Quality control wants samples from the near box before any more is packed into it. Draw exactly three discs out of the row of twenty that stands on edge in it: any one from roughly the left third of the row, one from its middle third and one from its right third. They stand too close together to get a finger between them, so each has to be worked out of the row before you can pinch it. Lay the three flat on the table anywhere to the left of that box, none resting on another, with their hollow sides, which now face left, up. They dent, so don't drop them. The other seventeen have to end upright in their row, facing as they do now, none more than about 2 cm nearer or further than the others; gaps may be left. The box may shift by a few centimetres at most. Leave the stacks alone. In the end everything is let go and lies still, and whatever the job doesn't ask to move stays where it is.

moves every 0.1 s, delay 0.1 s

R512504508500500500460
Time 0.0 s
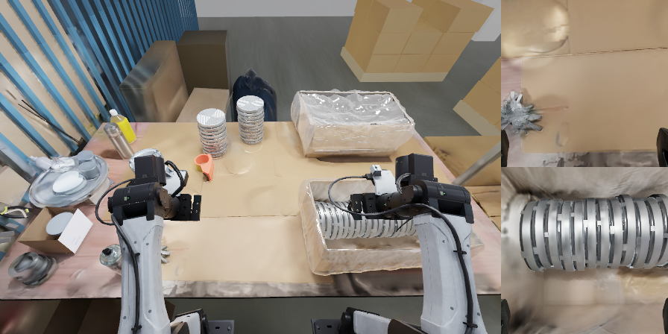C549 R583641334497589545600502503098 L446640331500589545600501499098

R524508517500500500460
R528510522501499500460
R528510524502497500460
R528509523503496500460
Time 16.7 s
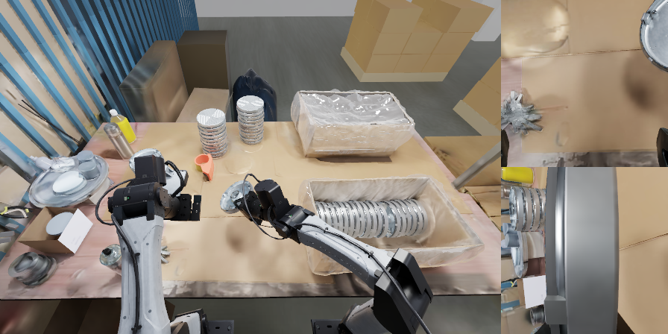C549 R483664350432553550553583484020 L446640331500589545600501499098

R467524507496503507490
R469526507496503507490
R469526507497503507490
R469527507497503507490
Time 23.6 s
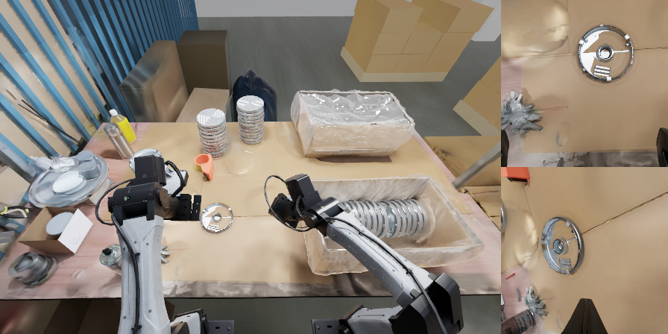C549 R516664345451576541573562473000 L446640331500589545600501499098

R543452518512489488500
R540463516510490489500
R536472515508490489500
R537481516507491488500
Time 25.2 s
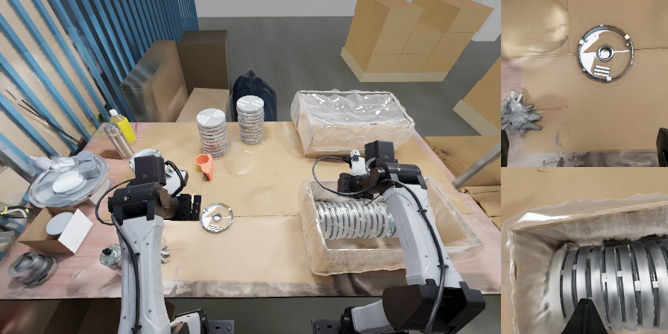C549 R573650356483586547598521497000 L446640331500589545600501499098

R543527509500494487500
R542528508500495487500
R528521504499496491500
R521522502498496493500
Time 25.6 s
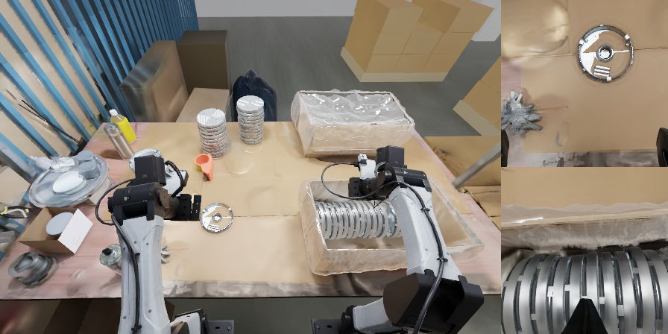C549 R586656359492587549600509500000 L446640331500589545600501499098

R517523503498497495500
R518525502498498495500
R516523501498498496500
R514520501498499496500
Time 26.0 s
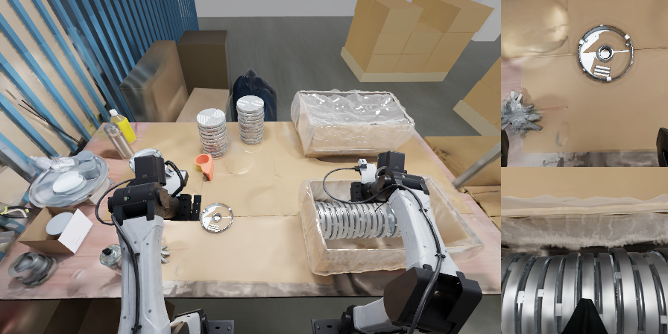C549 R590662359495587549600504503000 L446640331500589545600501499098

R512517501498499497500
R511514501
R509514500
R508514500
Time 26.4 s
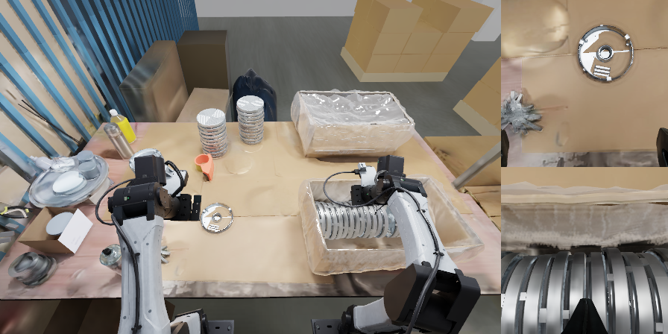C549 R592666360497587548600501504000 L446640331500589545600501499098

R506515500
R506514500
R506512500
R506509500
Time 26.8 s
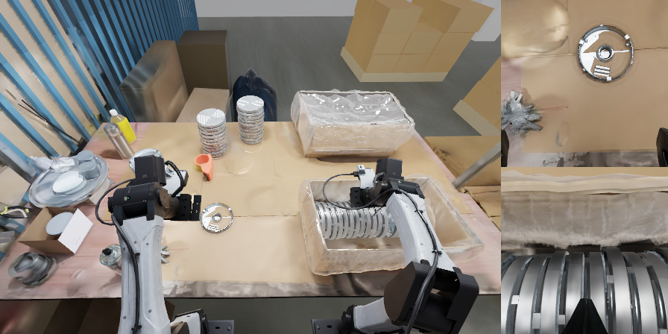C549 R592669360497588548600501504000 L446640331500589545600501499098

R506506500
R506506500
R506506500
R506506500
R506505500
R506505500
R505505500
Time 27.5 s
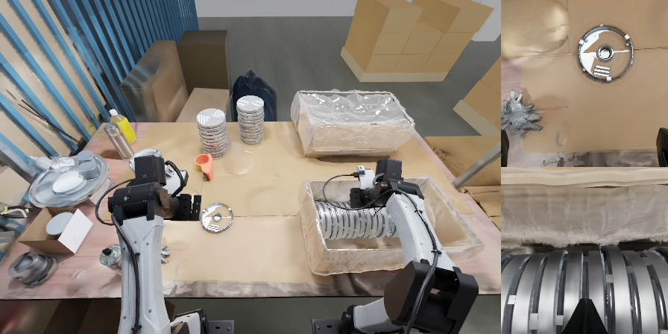C549 R592669359497588548600501504000 L446640331500589545600501499098

R504505500
R504505500
R504505501
R504505501
R504504501
R504504500
R504504500
R504504500
R504504500
R504504501
R503503501
R502502500
hold
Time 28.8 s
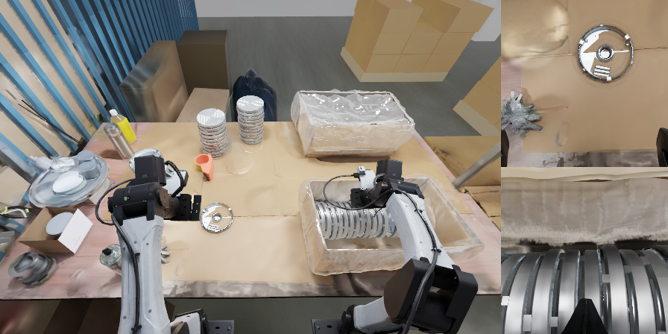C549 R593670359497588547600501504000 L446640331500589545600501499098

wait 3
R501507500
R502513501
R501519499
R500521498
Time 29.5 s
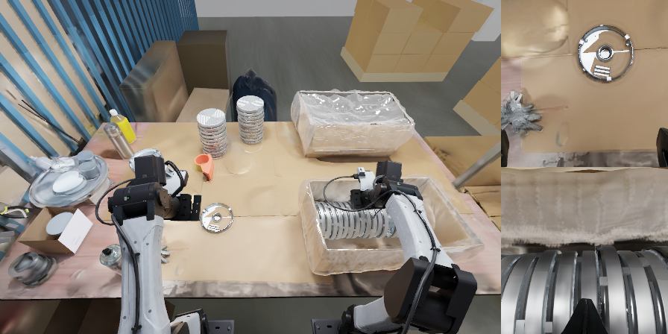C549 R594673360498588548600501504000 L446640331500589545600501499098

R499521495
R498518493
R498511488
R498509481495500500500
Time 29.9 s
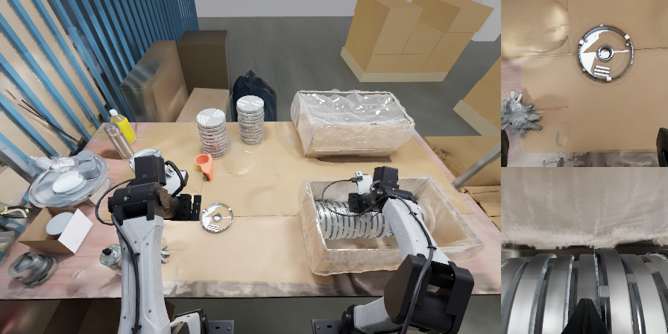C549 R594677361498587550600500504000 L446640331500589545600501499098

R499508472490500500500
R500507467488500500500
R501507459486500500500
R502509457485500499500
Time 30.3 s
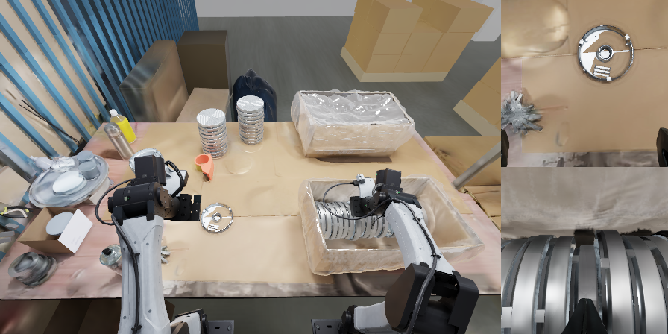C549 R594676355498588547600500504000 L446640331500589545600501499098

R502511456484500499500
R502512456484500499500
R502513459485500499500
R502515459485500498500
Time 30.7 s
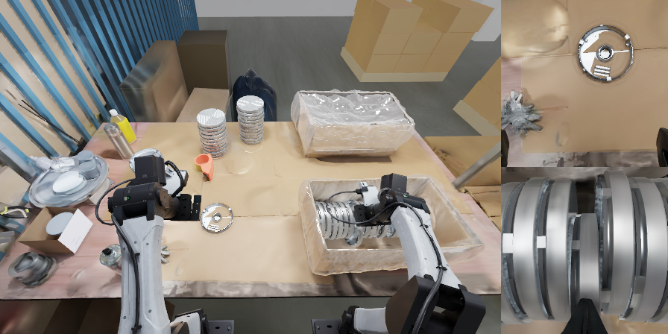C549 R594676343498594535600501503000 L446640331500589545600501499098

R502515465487499498500
R502515470488499499500
R501514477490499499500
R501514481492500499500
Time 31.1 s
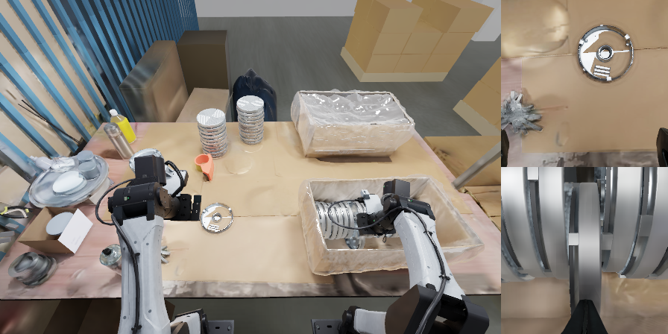C549 R595677335499596527600500504000 L446640331500589545600501499098

R500503485493500500500
R500494487493500500500
R500489494493500500540
R503482507497500498540
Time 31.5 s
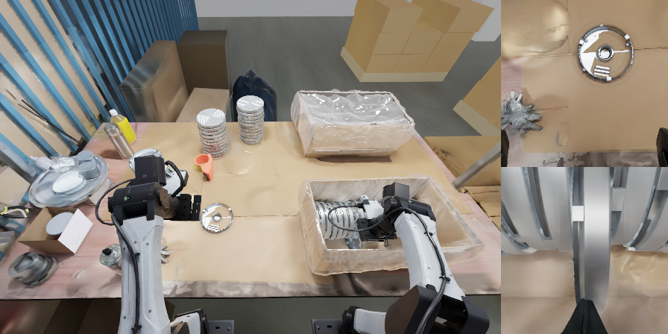C549 R594679329497598518600502504008 L446640331500589545600501499098

R503481511500500498529
R502484509501500498507
R501487507
R500489506
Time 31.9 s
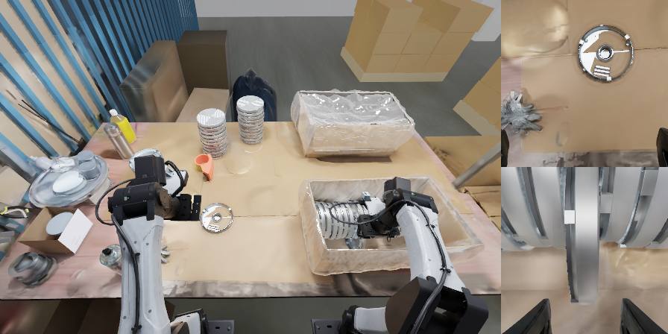C549 R595676330498599514600501503045 L446640331500589545600501499098

R499491505
R499491504
R499491505
R499491505
R499491505
R499491505
R499491505
R499493504
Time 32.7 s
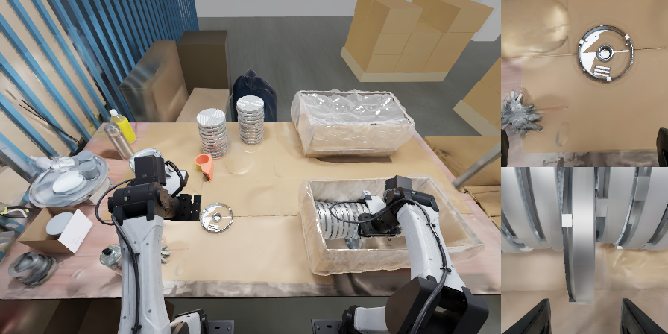C549 R596675330499599515600501503045 L446640331500589545600501499098

R498496502
R498498500
hold
hold
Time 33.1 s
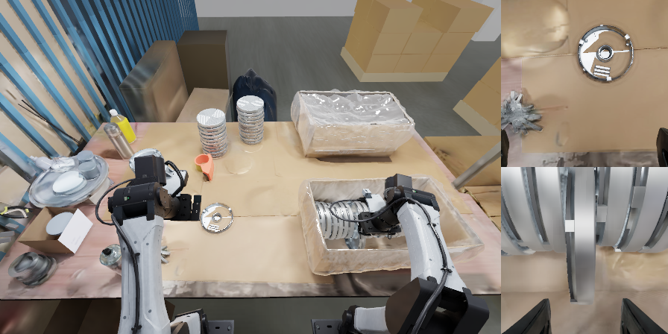C549 R595674331499599516600500504045 L446640331500589545600501499098

hold
R498508500
R497517501
R496527500
R496535494
R497533493
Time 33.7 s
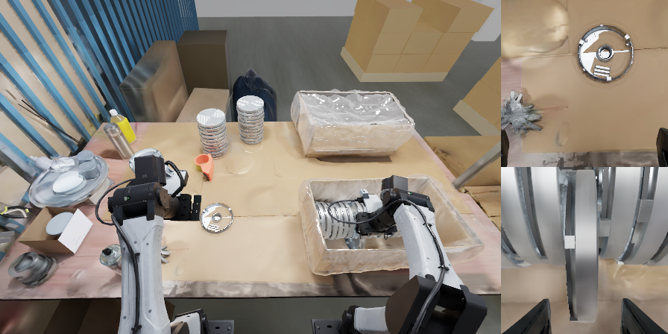C549 R595678333500598518600500504045 L446640331500589545600501499098

R498529492
R498521493
R498516493
R498512494
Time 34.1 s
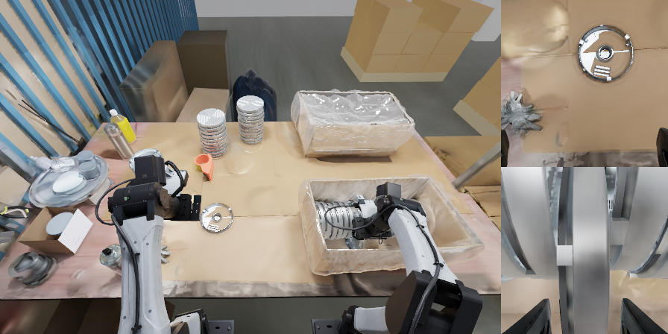C549 R595685333500599517600500503045 L446640331500589545600501499098

R498509494
R498508494499500501460
R498508495499500501460
R498508495499500501477
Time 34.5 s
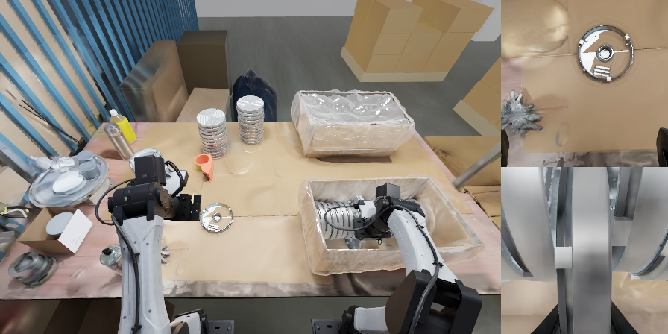C549 R595686333499599517600500503022 L446640331500589545600501499098

R498508495499500501481
R499507494499500501481
R499508494499500501481
R499504495
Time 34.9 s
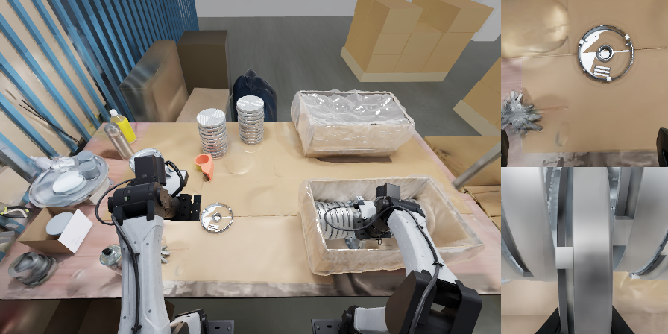C549 R595686332500598517600500503020 L446640331500589545600501499098

R499499495
R499487495
R499475496
R500457499504500500490
R500444505510500501490
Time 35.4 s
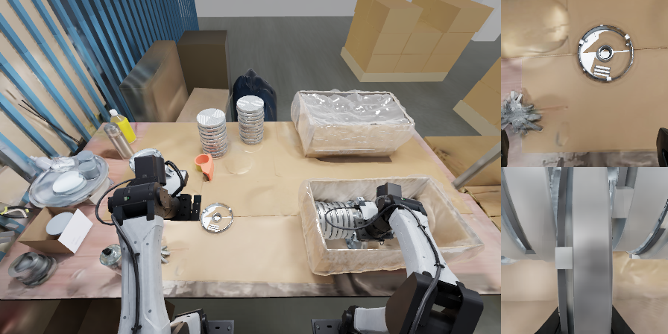C549 R594682329500599512600500503020 L446640331500589545600501499098

R500434506518500502490
R499426505524499502490
R498422502528498502490
R498422501530498502490
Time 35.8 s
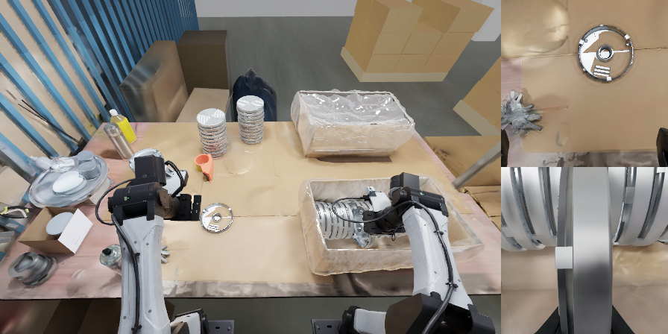C549 R594665330500597525600500502020 L446640331500589545600501499098

R487425505527501505490
R475426510524504509490
R458435516520508514490
R447443520516511518490
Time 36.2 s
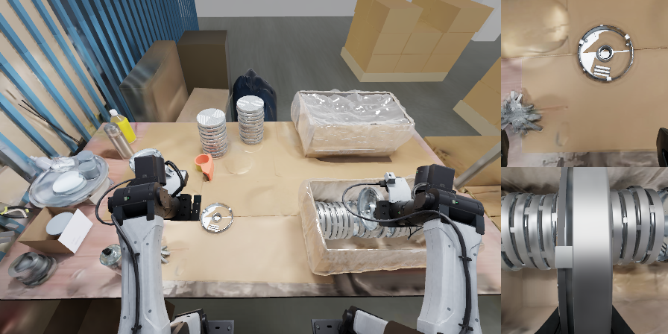C549 R592643332499588548600501500020 L446640331500589545600501499098

R447459518511513520490
R455470517506515519490
R464480517503516517490
R466484519503516516490
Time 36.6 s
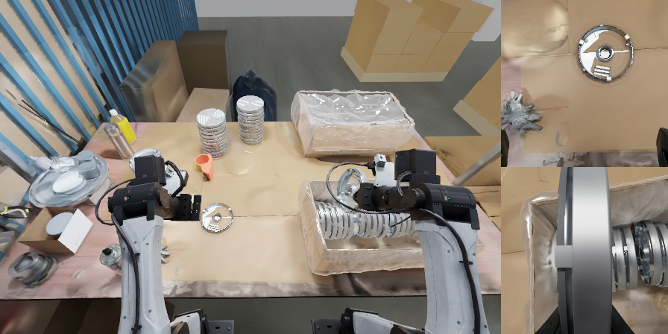C549 R573632338488581557598518494020 L446640331500589545600501499098

R466485518504516515490
R467485517504516514490
R467488517504516515490
R466491518504516515490
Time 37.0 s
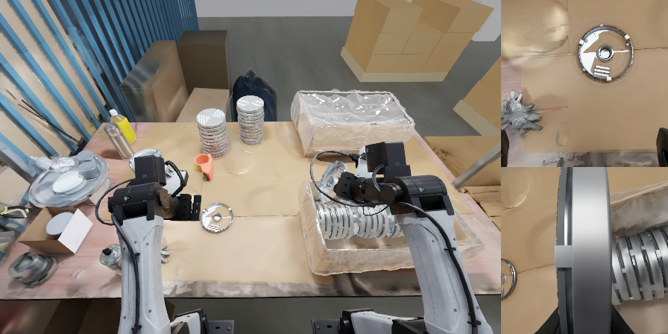C549 R560630344484579559594532484020 L446640331500589545600501499098

R467494517503516514490
R468502516502516514490
R468507517502516514490
R470512515501515513490
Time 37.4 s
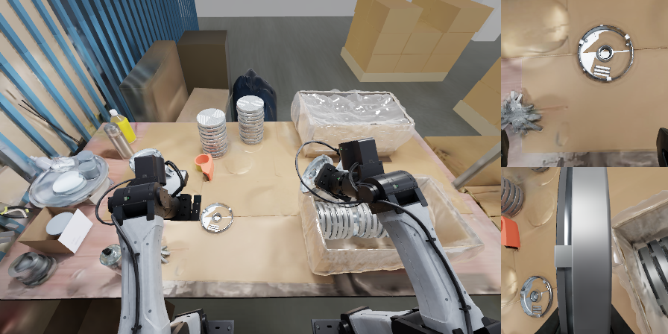C549 R547629350479573565586546476020 L446640331500589545600501499098

R471518514499515513490
R471521515499515513490
R473521514500514513490
R474524513500514512490
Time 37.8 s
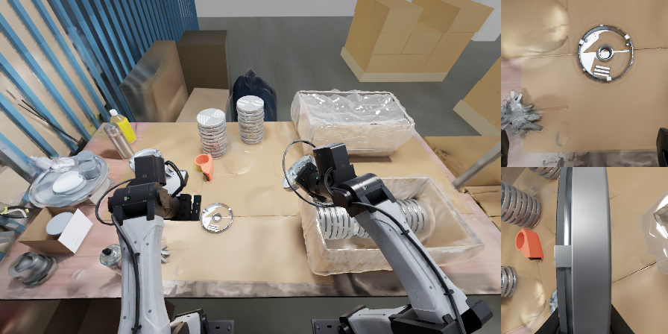C549 R535635355476569569575558468020 L446640331500589545600501499098

R474526513500514512490
R476526512500513511490
R477529512500513511490
R477529512501513512490
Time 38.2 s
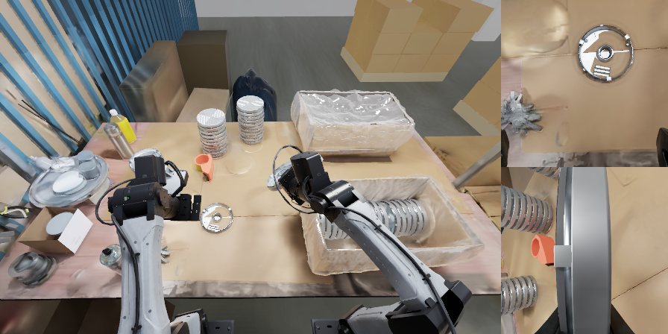C549 R524643359474565572563568462020 L446640331500589545600501499098

R478529511501513511490
R479532510501512511490
R480533510501512511490
R482533510501512510490
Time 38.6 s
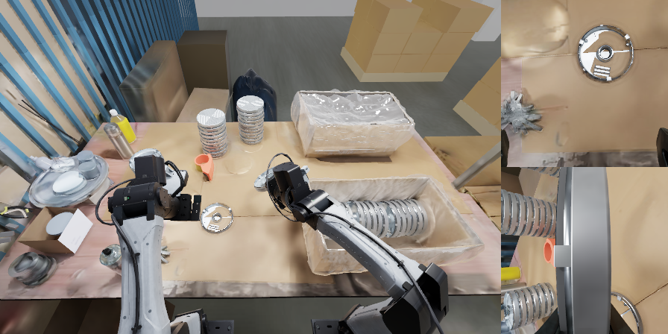C549 R513652363472559576549577459020 L446640331500589545600501499098

R483535509501512510490
R483535509502512510490
R485535508502511510490
R487537507502510509490
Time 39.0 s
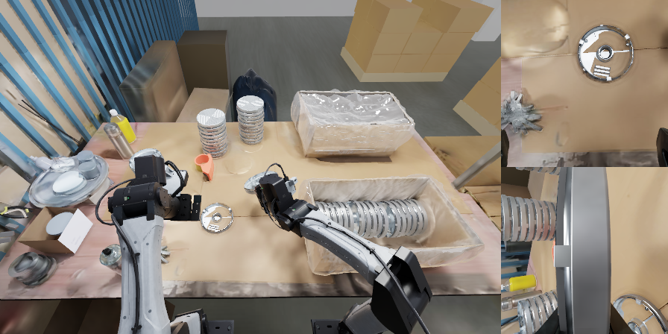C549 R505663366471553580535583457020 L446640331500589545600501499098

R488538507502510509490
R489538506502510508490
R491540505501509507490
R493542504501509507490
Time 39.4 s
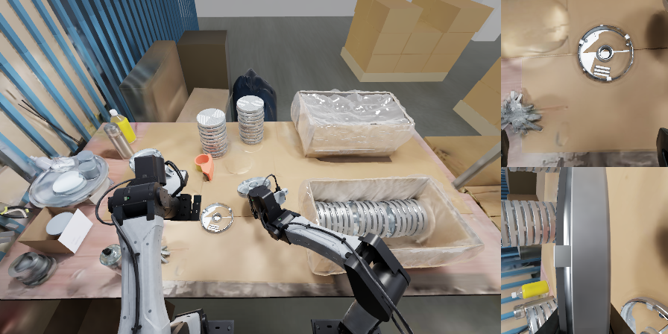C549 R498675369471547583523588458020 L446640331500589545600501499098

R495540504502508506490
R498538502501507503490
R502533501501505501490
R505526502501504500490
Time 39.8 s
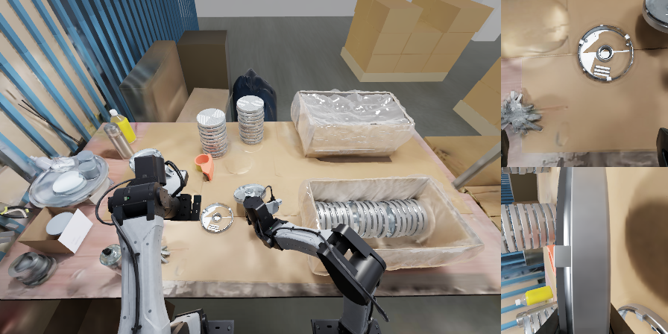C549 R494688370472544585514590458020 L446640331500589545600501499098

R506515502501504499490
R506513501501503499490
R505511501502503499490
R505513501
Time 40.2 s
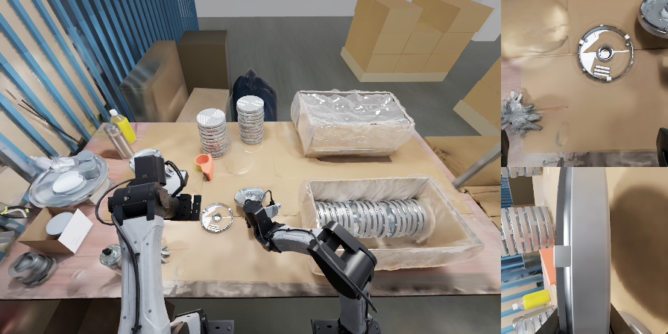C549 R494693370473543586512590458020 L446640331500589545600501499098

R506515500500502498490
R505513500
R505508500
R505508501
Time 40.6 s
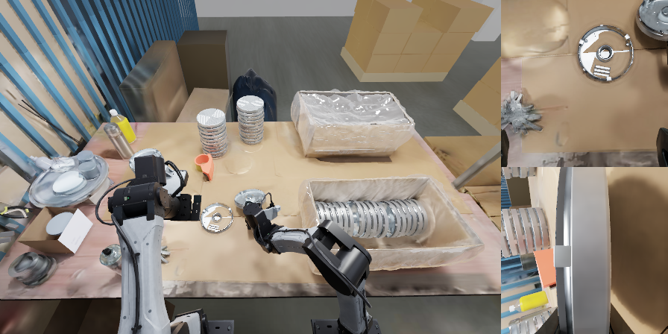C549 R494697370474544586512590458020 L446640331500589545600501499098

R504509500
R504509500
R505507500
R505505500
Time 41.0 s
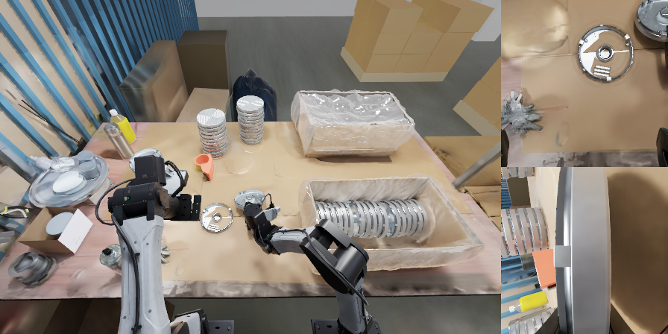C549 R494699370473544586512590458020 L446640331500589545600501499098

R505505500
R505505500
R505505500
R505505500
R505504500
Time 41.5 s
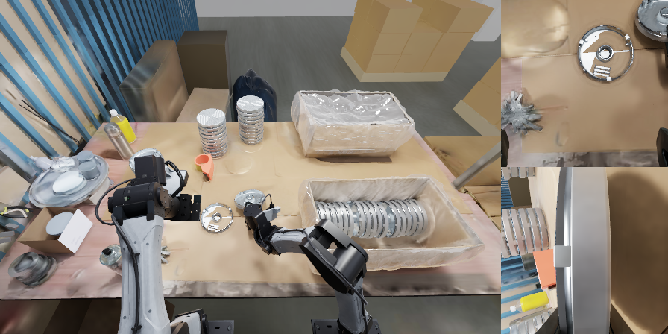C549 R494699370473543586511590459020 L446640331500589545600501499098

R504504500
R504504499
R503504499
R503504499
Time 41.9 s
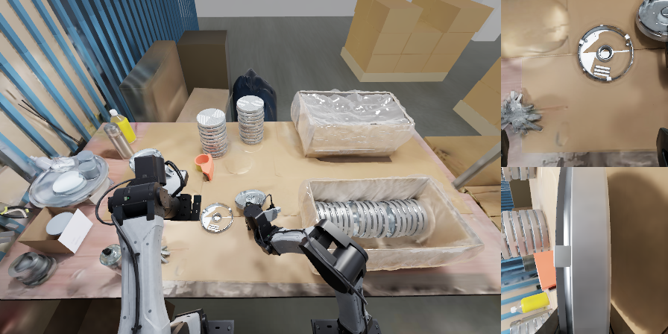C549 R494699370474543587511590459020 L446640331500589545600501499098

R503504500
R503504500
R503504499
R503504499
R503504500
R503504499
R503504499
R503504500
R502504499
R503504499
R503504500
R503504499
R503504500
R503504499
R503506499500501498514
R503508499500501498510
R503512496500500498519
R502514494500499499509
R503514489499499499511
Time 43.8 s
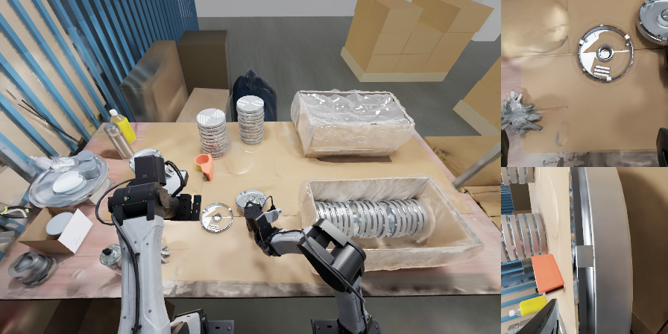C549 R496701370476542587511591459037 L446640331500589545600501499098

R503514484499499498506
R505508479
R506504475
R508497472
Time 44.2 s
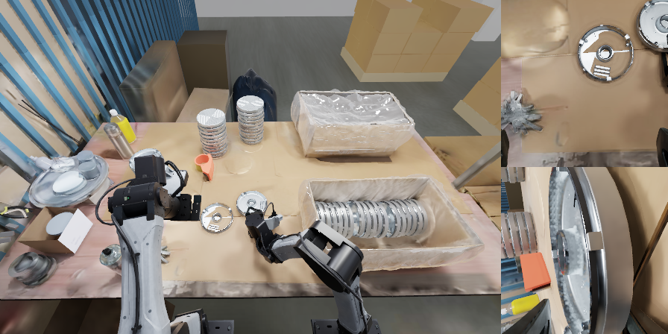C549 R497706365476544587513590459045 L446640331500589545600501499098

R509490469
R508479470
R507468474
R508446479500497498500
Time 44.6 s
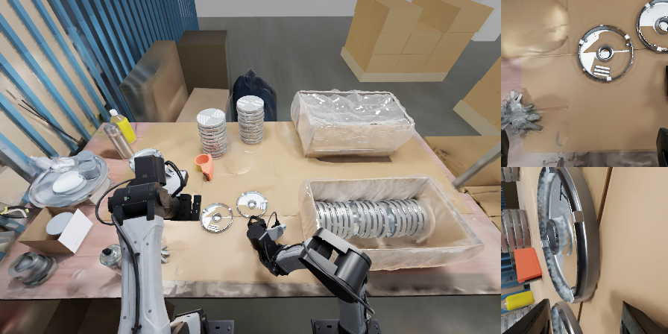C549 R500706355477546586516589457045 L446640331500589545600501499098

R509429483500494494500
R510419491501491490460
R505417498501487488460
R505419504501484488478
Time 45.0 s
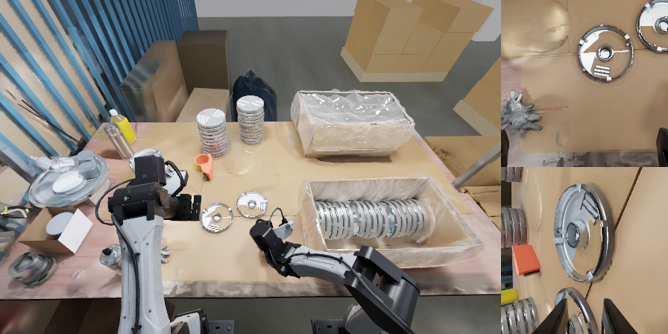C549 R506691347480555581531582452012 L446640331500589545600501499098

R510423507500482487500
R519429509500481486500
R522431509500480486500
R528435508499479486500
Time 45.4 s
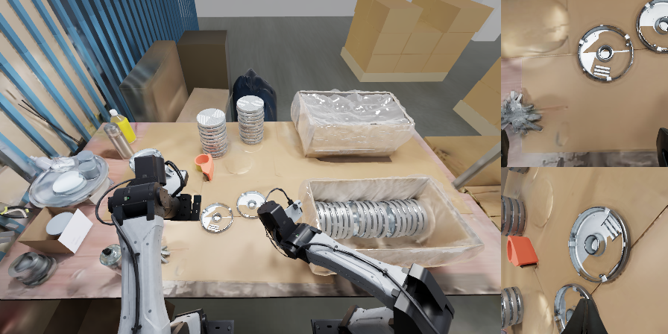C549 R514673348482564575553570452000 L446640331500589545600501499098

R531437508499478486500
R530443507500478487500
R527449506501479489500
R527456504501479489500
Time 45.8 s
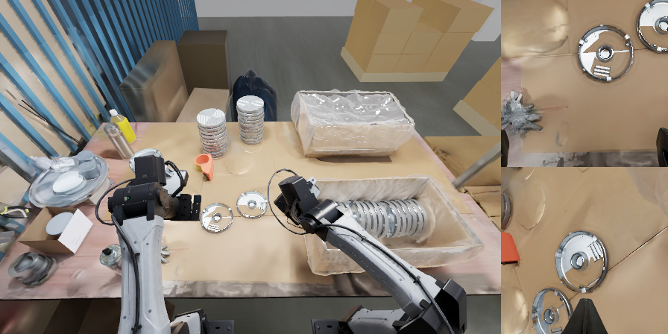C549 R528659351485573566572554456000 L446640331500589545600501499098

R528460504501480490500
R530466505501480489500
R531471505500480488500
R532482506499479487500
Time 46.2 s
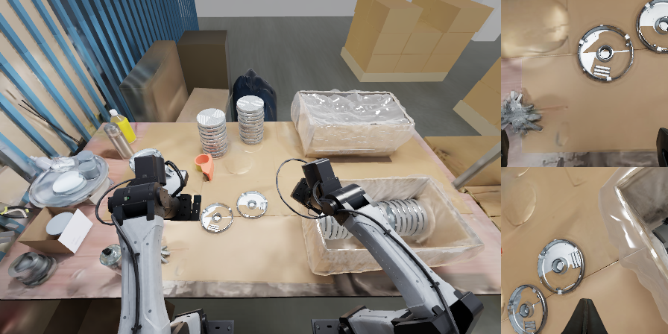C549 R541650352487578561584542465000 L446640331500589545600501499098

R532490507498479486500
R532499507498479486500
R531502507498479487500
R531506506498480487500
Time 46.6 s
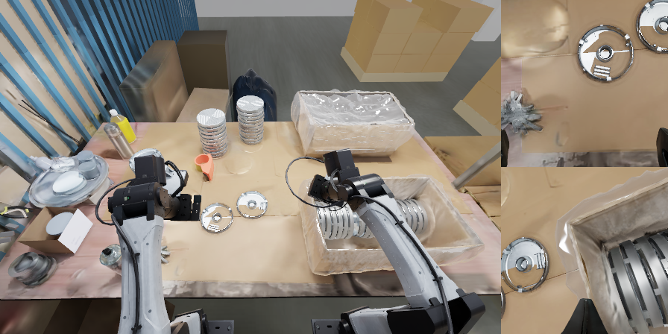C549 R554650355492583555594525476000 L446640331500589545600501499098

R530509505498481488500
R527515505498482488500
R525522503497483489500
R522527502496484490500
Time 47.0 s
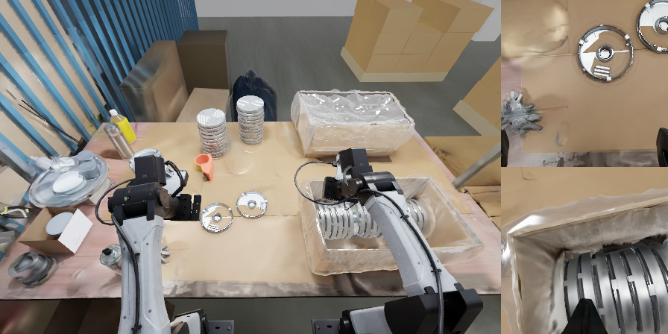C549 R566655357497586551599510489000 L446640331500589545600501499098

R515521500497487494500
R508518499498490497500
R504517499499492499500
R502517498498494500500
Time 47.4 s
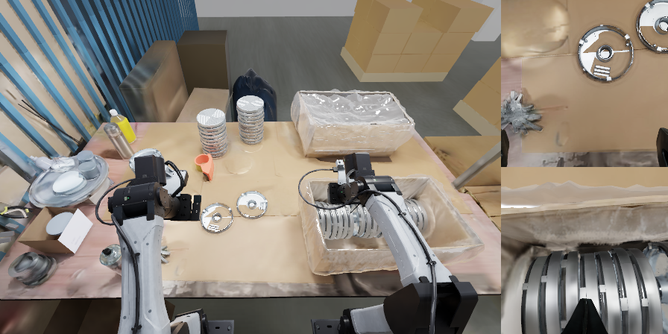C549 R572662358501587549600500498000 L446640331500589545600501499098

R502514498499495501500
R501510498499496501500
R500508497499497502500
R498506498500498503500
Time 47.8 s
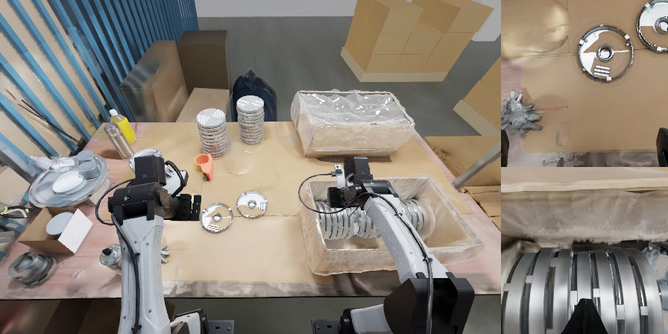C549 R574667358501588547600497502000 L446640331500589545600501499098

R498507498500498503500
R498507497499499503500
R498507497500499503500
R498504498500499503500
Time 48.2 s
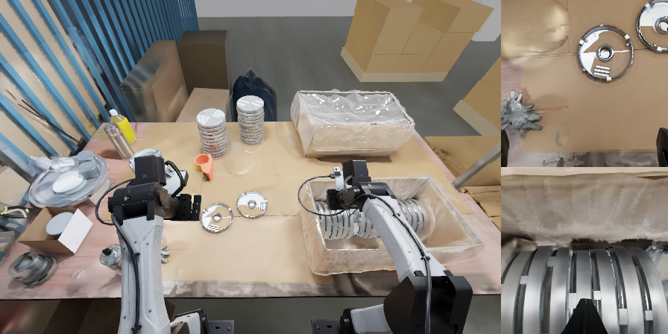C549 R574670358501588547600497503000 L446640331500589545600501499098

R498501497500499503500
R498498498500499503500
R498498498500499503500
R498498498500499503500
R498498498500499503500
R498498498500499503500
R498498498500499503500
